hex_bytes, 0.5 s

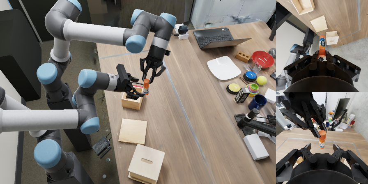R 8 864 639, 78 57 26, 32 0 -95, 85. L 45 826 663, -32 71 -63, 90 0 -44, 25. Camera 1220, 0 82 58, 100 0 0

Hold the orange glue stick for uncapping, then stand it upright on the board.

7E280291F800800800005800800800800800800FFF
